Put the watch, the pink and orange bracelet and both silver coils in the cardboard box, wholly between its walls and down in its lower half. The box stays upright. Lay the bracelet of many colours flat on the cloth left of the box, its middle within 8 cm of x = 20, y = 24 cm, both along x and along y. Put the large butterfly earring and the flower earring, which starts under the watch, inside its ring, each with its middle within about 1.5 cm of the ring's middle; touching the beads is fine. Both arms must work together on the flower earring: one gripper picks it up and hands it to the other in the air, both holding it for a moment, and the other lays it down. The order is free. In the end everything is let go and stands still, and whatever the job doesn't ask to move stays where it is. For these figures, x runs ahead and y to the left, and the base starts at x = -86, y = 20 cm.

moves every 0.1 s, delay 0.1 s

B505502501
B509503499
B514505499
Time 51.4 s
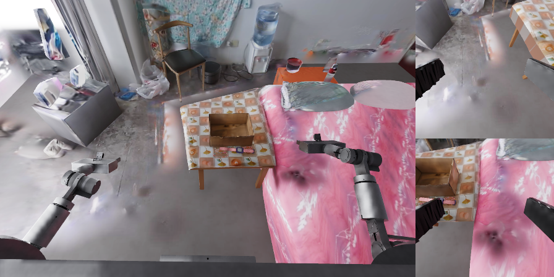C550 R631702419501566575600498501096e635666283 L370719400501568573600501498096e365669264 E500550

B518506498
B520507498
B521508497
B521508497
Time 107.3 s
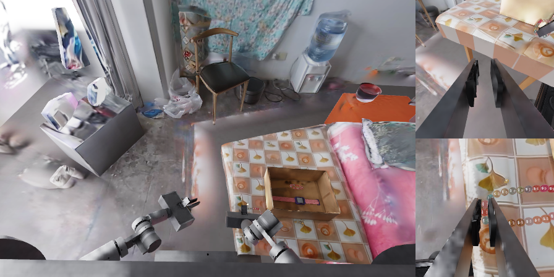C550 R548749344505582557600500491008e592661240 L493738350567555550560500420014e394668252 E500550

R502510534
R501515518
R501519506
R500515501
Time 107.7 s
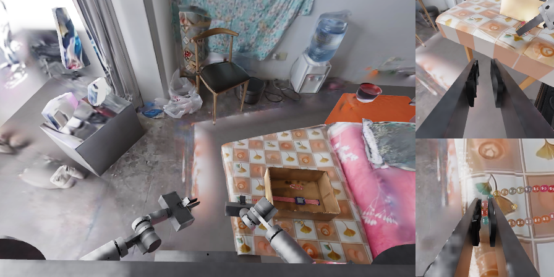C550 R548755355505582557600500491008e593663253 L493738350567555550560500420014e394668252 E500550

R500508501
R500504500
hold
hold
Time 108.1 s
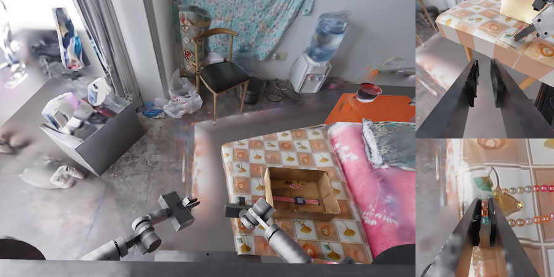C550 R548758355505582557600500491008e592663256 L493738350567555550560500420014e394668252 E500550

hold
R500500500500500500519
R500500500500500500519
R500489500500500500506
R500479500
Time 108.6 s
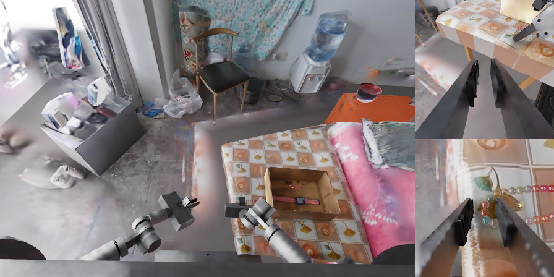C550 R548757355506582557600500491026e593663254 L493738350567555550560500420014e394668252 E500550

R507479479504500500500
R514479458507500500500
R523488447508501499500e531499443
R530495445509502499500e537497445
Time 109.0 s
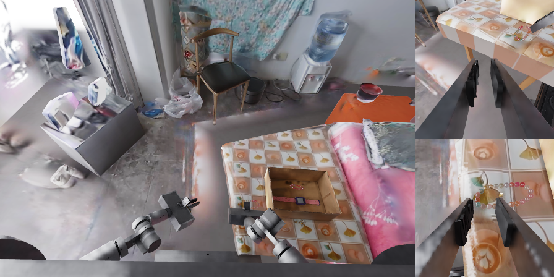C550 R553748344506577564599501490027e598663238 L493738350567555550560500420014e394668252 E500550

R545501462509502498500
R558504479508504498500
R559506493507504499500
R556508502506504499500
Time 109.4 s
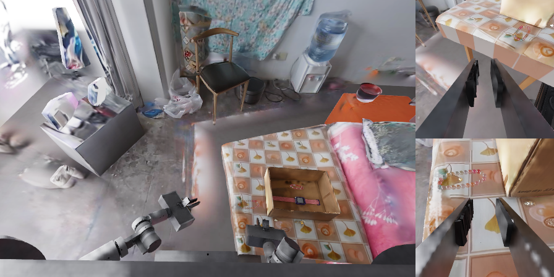C550 R573747331511567573599501485027e614662222 L493738350567555550560500420014e394668252 E500550

R545510507504503499500
R533512509503501499500
R522509507
R513506505502500499500
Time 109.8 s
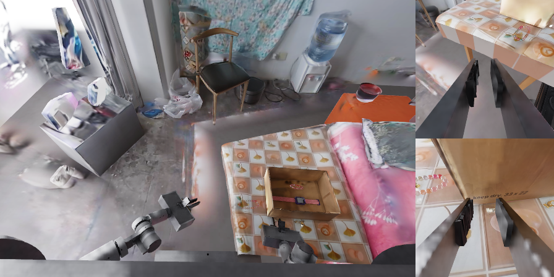C550 R591752333514562577598501481027e625663222 L493738350567555550560500420014e394668252 E500550

R506503503
hold
hold
hold
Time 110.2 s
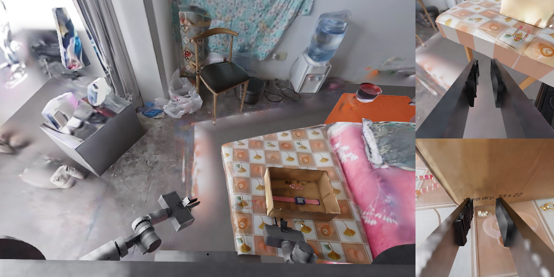C550 R593753334515561578598500481027e626664223 L493738350567555550560500420014e394668252 E500550

R500502501500499500500
R500504503500498500500
R501507505499497500500
R501509505499497500500
R502508503
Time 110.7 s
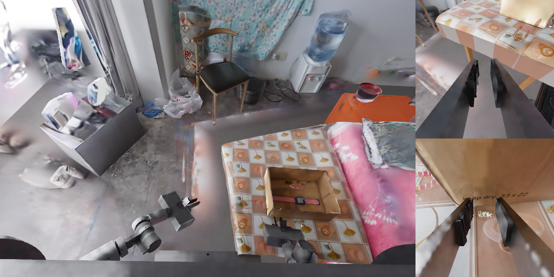C550 R593755335512562578599500485027e628664224 L493738350567555550560500420014e394668252 E500550

R501507501
R500505500
R500503500
hold
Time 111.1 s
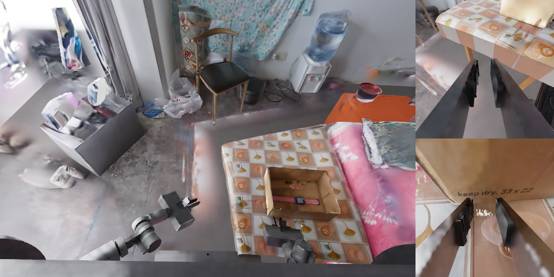C550 R594758336511562578599500485027e628665226 L493738350567555550560500420014e394668252 E500550

hold
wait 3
R500501500
hold
hold
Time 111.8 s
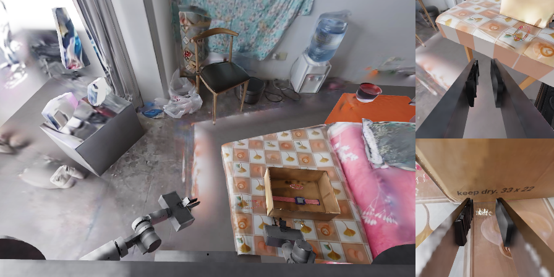C550 R594758336511562578599500485027e628665226 L493738350567555550560500420014e394668252 E500550

hold
R500501500
hold
R500501500
hold
R500501500
R500501500
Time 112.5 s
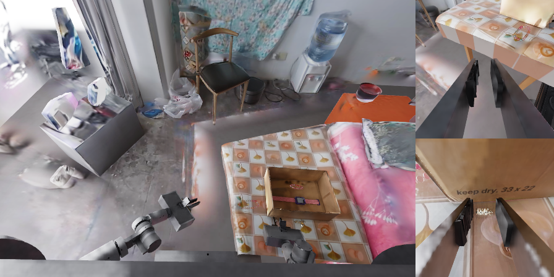C550 R594759336511562578599500485027e628665226 L493738350567555550560500420014e394668252 E500550

hold
R500500500
R500499500
R500499499
hold
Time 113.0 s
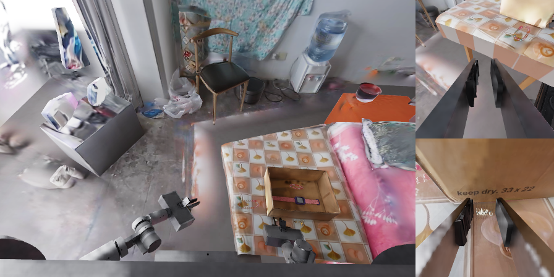C550 R594758336511562578599500485027e628665226 L493738350567555550560500420014e394668252 E500550

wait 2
R501501500
R500501500
R500501501
hold
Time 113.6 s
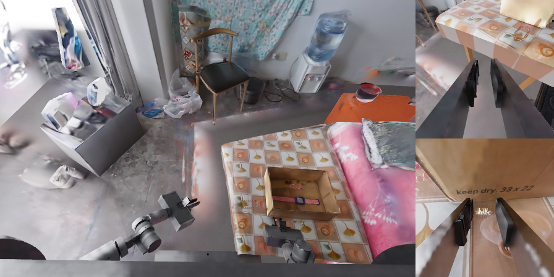C550 R594759336511562578599500486027e628665226 L493738350567555550560500420014e394668252 E500550

hold
hold
R500500500500500500488
R500500500500500500488
hold
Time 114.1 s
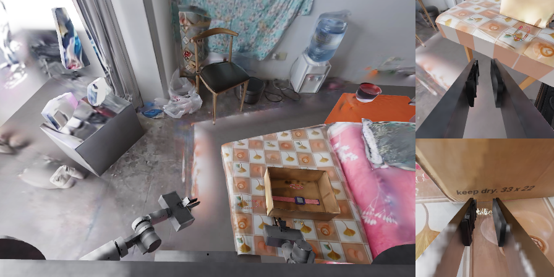C550 R594759336511562578599500485019e628665226 L493738350567555550560500420014e394668252 E500550

hold
hold
R500500500500500500506
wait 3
R500491497501500500500
R500483494502500500500
R506468490504500499500
R512454489506500499500
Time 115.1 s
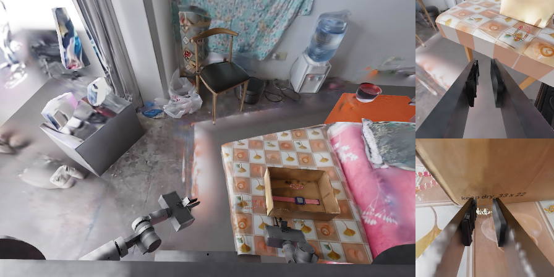C550 R594752334512559580599500485019e629663222 L493738350567555550560500420014e394668252 E500550

R519452490506504499500
R525450492505508499500
R527451495505510499500
R529453499505512499500
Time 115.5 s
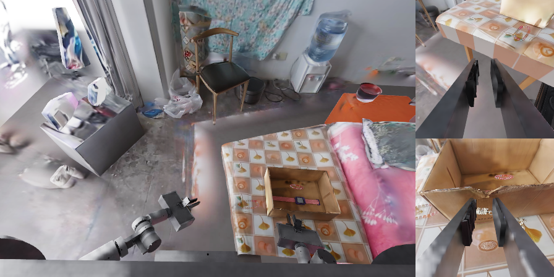C550 R603730331520552583597500477019e634658211 L493738350567555550560500420014e394668252 E500550

R533471516505512499500
R537488532505512498500
R537498541505512498500
R536505544504512499500
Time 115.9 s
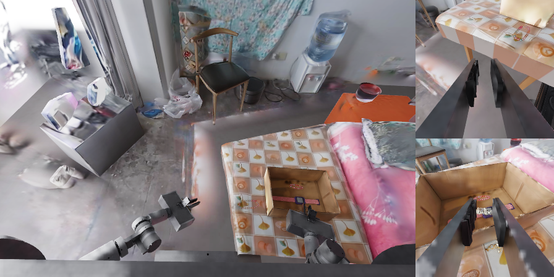C550 R619719340537545582591500459019e631659213 L493738350567555550560500420014e394668252 E500550

R535510544502513499500
R534514543502513499500
R533519542501512500500
R532525540499512501500
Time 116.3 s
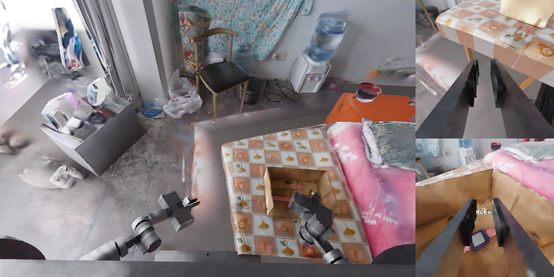C550 R635725358553542574581500442019e625666233 L493738350567555550560500420014e394668252 E500550

R531528537499512502500
R529531536498512502500
R522532529497510503500
R516531522497509504500
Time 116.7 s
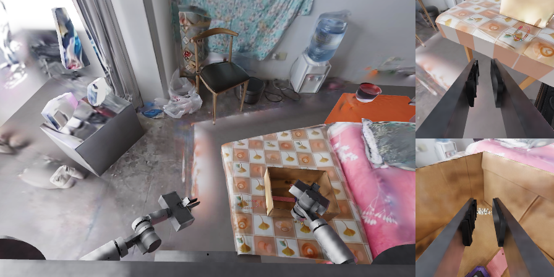C550 R648739373564546562570500428019e621669257 L493738350567555550560500420014e394668252 E500550

R511528514498506503500
R505523510498503502500
R503516506
R501509504500500501500
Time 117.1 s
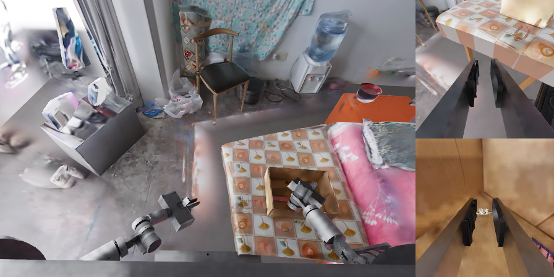C550 R652751379567550555564500423019e619668272 L493738350567555550560500420014e394668252 E500550

R501505501
R501501500
hold
hold
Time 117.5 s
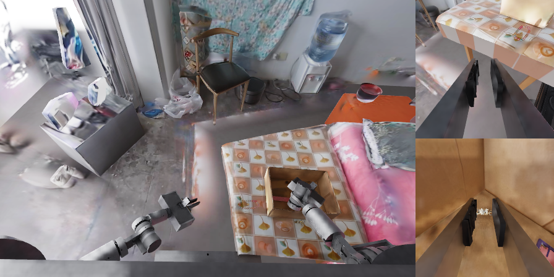C550 R653753379566551555564501423019e619668274 L493738350567555550560500420014e394668252 E500550

R500500500500500500514
R500500500500500500512
R499490498
R499480496
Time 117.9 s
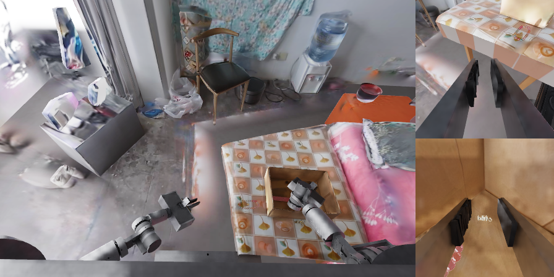C550 R652752379566551555564501423031e619668272 L493738350567555550560500420014e394668252 E500550

R496466485499498501500
R493454477498495501500
R488456466497491502500
R484458459497487503500
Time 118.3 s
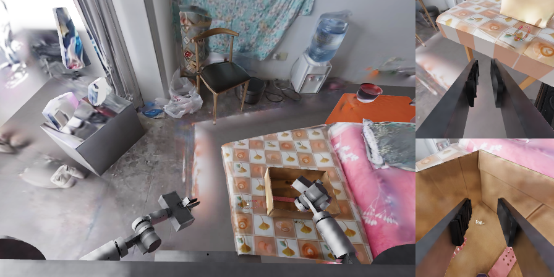C550 R650735372562553558568500427031e622669254 L493738350567555550560500420014e394668252 E500550

R481465453496485503500
R478472450496485503500
R475482447496484502500
R472490445495483502500
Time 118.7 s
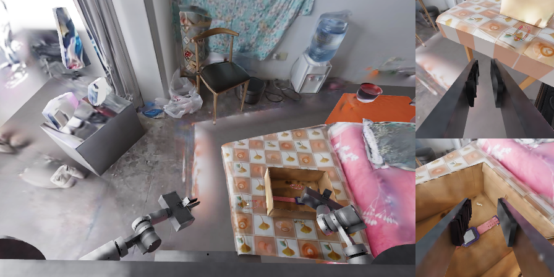C550 R640720352544559567583500445031e632663226 L493738350567555550560500420014e394668252 E500550

R471496445494483502500
R471500445495482502500
R480526464495483501500
R489551482495485501500
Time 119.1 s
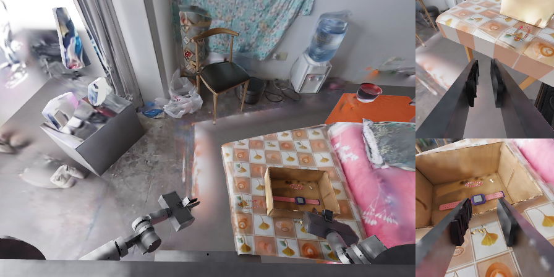C550 R627721330523566572595500469030e647654207 L494738350567555550560500420014e394668252 E500550

R496554498496488501500
R502553507497491500500
R502543509498493500500e503510519
R501534508498495500500e499508516
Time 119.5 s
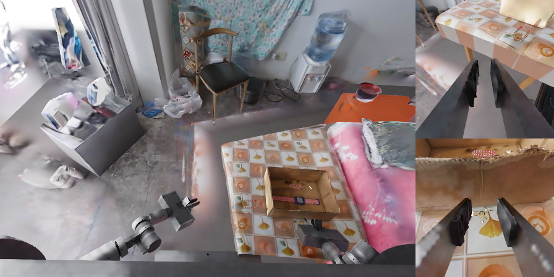C550 R625744329509570571599500486030e656655213 L493738350567555550560500420014e394668252 E500550

R501524505499497500500
R501515503500498500500
R500507502
hold
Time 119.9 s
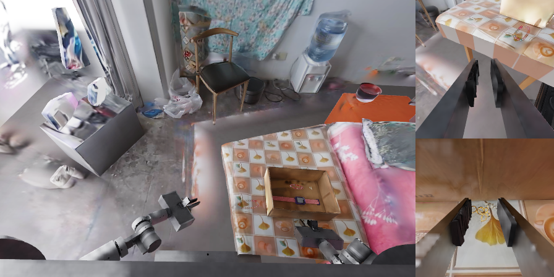C550 R625753331506571570600500491030e656657218 L493738350567555550560500420014e394668252 E500550

hold
hold
hold
R500502500500495500491
R500503501500491500491
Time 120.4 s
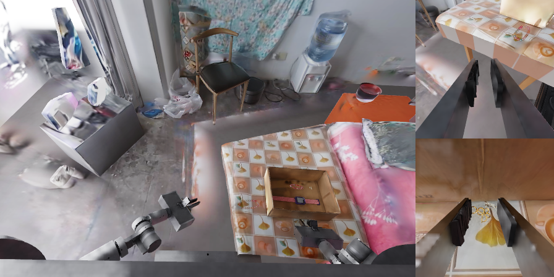C550 R625753331505571571600501493027e658657219 L493738350567555550560500420014e394668252 E500550

R501505503500486499500
R500508504500481499500
R502509503500488499500
R503508502500496499500
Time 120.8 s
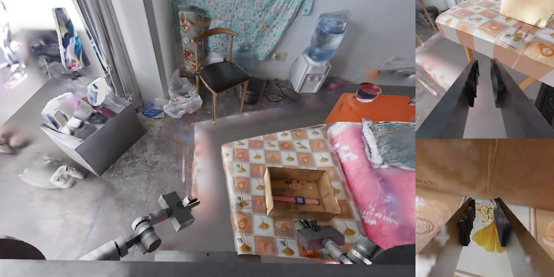C550 R624756332490571570599500514022e671655227 L493738350567555550560500420014e394668252 E500550

R500506501
R500504501
hold
hold
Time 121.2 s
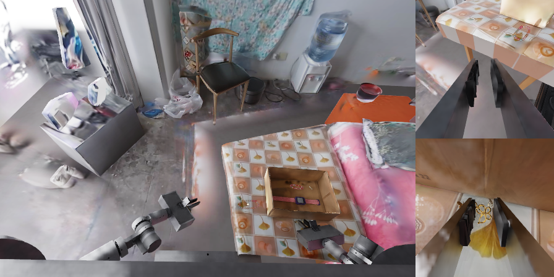C550 R625759333489571570599500516022e672655229 L493738350567555550560500420014e394668252 E500550

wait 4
R500501500
hold
hold
R500501500
hold
hold
hold
R500499500
R500498499
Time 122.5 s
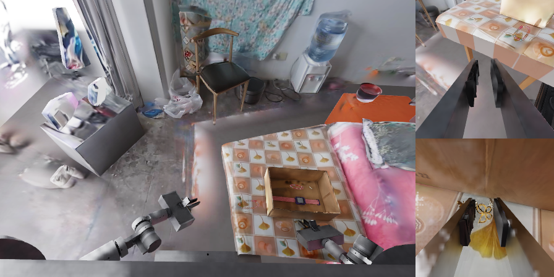C550 R624759333489571570599500516022e672655229 L493738350567555550560500420014e394668252 E500550

hold
hold
R501501501
R501502501
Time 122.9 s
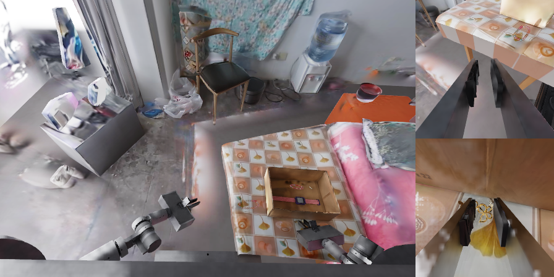C550 R624759333489571570599500516022e672655228 L493738350567555550560500420014e394668252 E500550

hold
hold
hold
hold
R500500500500500500490
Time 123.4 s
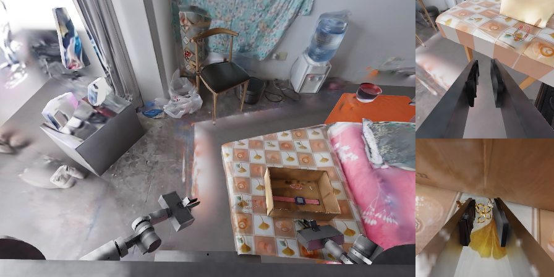C550 R625759333489571570599500516022e672655229 L493738350567555550560500420014e394668252 E500550

R500500500500500500490
hold
hold
hold
R500500500500500500507
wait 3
R500493495
R500487491501500501500
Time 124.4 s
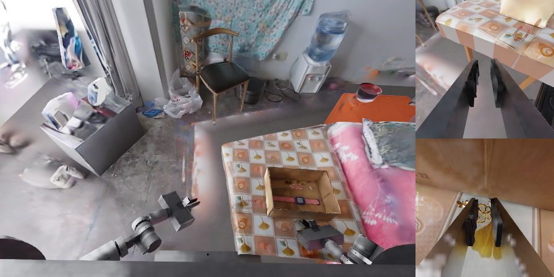C550 R624758333489571570599500516015e671655228 L493738350567555550560500420014e394668252 E500550

R483486489503502501500
R467486488503505500500
R455492491501508501500
R448498497500510501500
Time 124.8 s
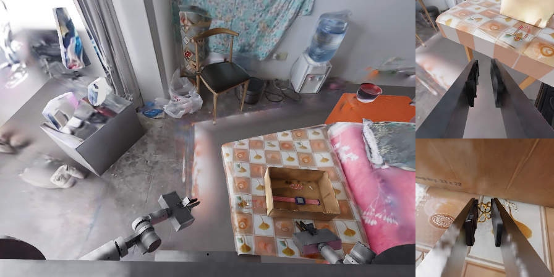C550 R615753328492568573599499511015e660655219 L493738350567555550560500420014e394668252 E500550

R445499499499510501500
R444498498498510501500
R444498499497510501500e419499496
R444499499496510501500e422495503
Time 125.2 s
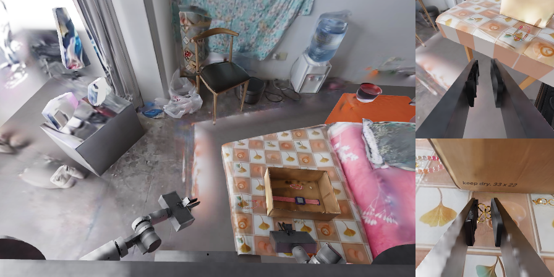C550 R592752328503570572600499496015e628659214 L493738350567555550560500420014e394668252 E500550

R444499500495510502500
R444498502494510502500
R450497514495510501500
R454497527497509502500
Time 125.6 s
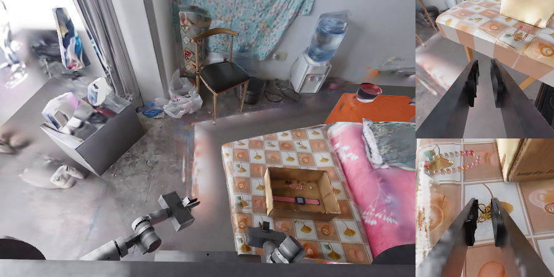C550 R569752329514575564598499480015e600657220 L493738350567555550560500420014e394668252 E500550

R477498540500507501500e484510546
R498498549503504500500e502515547
R507498546504501499500
R509499538503501499500
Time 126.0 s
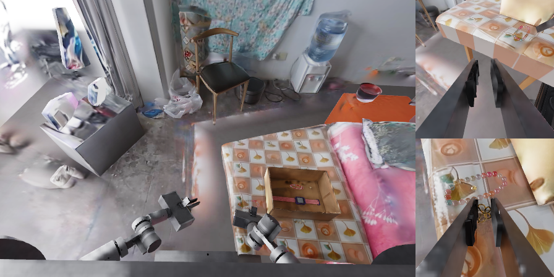C550 R562752346519575563596500472015e591660238 L493738350567555550560500420014e394668252 E500550

R506506526
R504513516499500500500e508506523
R502511508e508506516
R501507504499500500500
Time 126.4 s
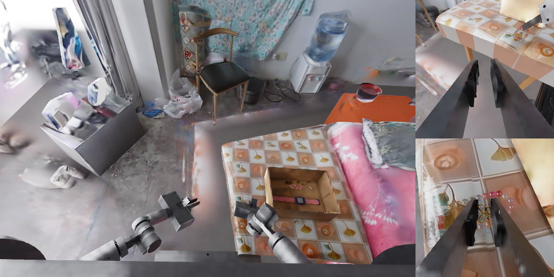C550 R564755355519575564596500471015e593663249 L493738350567555550560500420014e394668252 E500550

R501504501
hold
hold
hold
